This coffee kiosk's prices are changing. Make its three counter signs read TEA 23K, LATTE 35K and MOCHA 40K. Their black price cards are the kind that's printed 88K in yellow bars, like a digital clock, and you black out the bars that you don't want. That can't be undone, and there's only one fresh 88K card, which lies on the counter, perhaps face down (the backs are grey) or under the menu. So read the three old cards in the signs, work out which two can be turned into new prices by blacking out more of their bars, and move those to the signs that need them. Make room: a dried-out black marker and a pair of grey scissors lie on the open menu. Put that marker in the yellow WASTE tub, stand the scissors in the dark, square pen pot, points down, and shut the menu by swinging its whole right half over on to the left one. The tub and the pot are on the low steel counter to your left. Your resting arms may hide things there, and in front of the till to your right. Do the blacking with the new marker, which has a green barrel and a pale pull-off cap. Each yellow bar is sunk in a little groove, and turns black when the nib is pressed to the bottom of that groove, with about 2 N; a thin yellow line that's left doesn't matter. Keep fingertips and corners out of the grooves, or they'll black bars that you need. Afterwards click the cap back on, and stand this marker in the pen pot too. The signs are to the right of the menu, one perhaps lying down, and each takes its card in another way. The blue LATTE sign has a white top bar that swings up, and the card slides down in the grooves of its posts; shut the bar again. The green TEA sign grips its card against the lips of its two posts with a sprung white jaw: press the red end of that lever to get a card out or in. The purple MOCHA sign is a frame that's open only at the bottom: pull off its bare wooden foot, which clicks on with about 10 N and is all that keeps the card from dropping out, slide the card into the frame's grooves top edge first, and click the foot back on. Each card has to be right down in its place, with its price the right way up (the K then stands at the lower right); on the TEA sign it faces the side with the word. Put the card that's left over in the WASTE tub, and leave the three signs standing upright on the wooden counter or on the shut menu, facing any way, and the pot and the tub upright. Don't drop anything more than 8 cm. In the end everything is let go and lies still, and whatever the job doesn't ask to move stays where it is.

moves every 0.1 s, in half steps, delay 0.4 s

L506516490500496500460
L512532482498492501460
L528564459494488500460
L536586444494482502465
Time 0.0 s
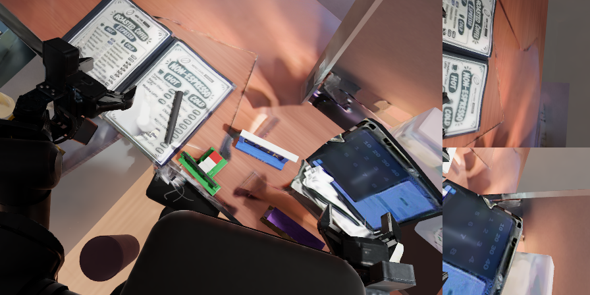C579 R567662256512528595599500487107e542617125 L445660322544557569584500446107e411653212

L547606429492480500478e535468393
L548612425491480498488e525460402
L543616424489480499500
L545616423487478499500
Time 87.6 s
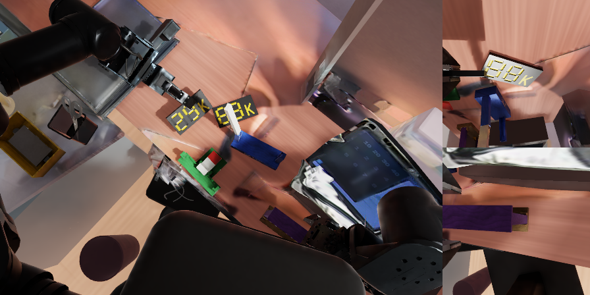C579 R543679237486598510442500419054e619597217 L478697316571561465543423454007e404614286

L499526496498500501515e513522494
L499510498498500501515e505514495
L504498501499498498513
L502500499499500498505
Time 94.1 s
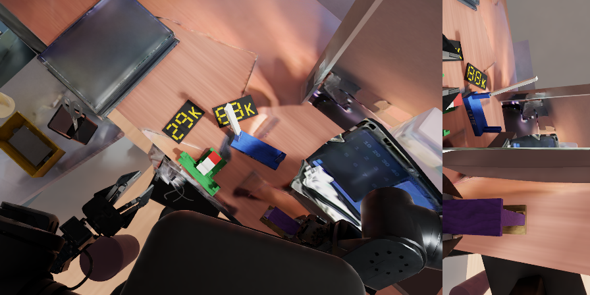C579 R542691239486598510440500420034e617603219 L459670265566525571570514430033e369598247

R487430512497496505490
R473410524493494512490
R448402545490490525490
R431404557485486537490
R428426561492494548490e503504495
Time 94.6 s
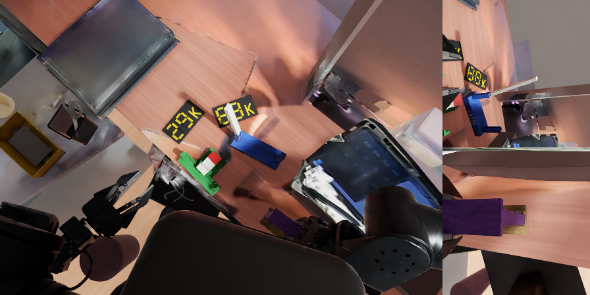C579 R541686237485599507440497420034e617601220 L459670265566525571570514430033e369598247

R431446558499502556490e512530459
R437468536496508559490
R446480529497510555490
R458492520498512546490
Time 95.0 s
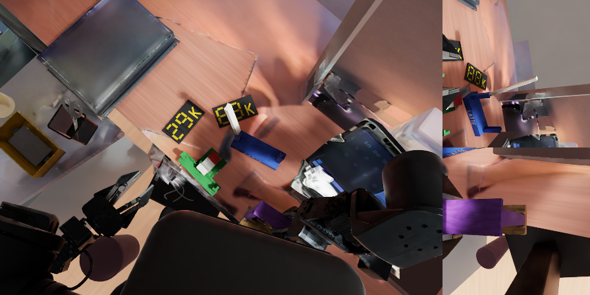C579 R529668244463593495450475417034e617594223 L459670265566525571570514430033e369598247

R465496516499510540490
R464500514499512542490
R459502518502516545490
R457512516504520551490
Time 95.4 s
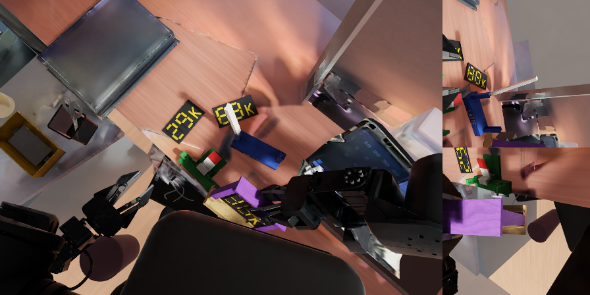C579 R516661253429571497461457419034e620600214 L459670265566525571570514430033e369598247

R453518517507524554490
R456532512508532550490
R453536511511536547490
R458546505513540540490e444604455 L515506517
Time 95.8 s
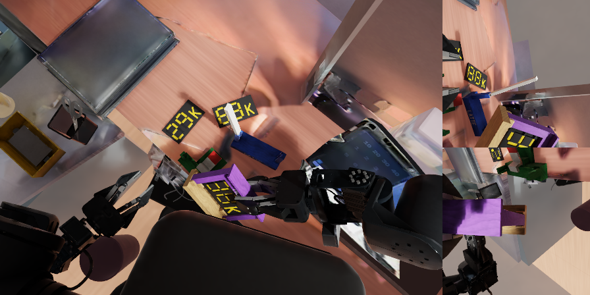C579 R508659258411544506469449420034e619607206 L459670265566525571570514430033e369598247

R460552505516544535490e426612452 L529512531
R466558503515550533490 L536508540
R468560503517550531490 L533506537
R469556500514546527490 L521502523
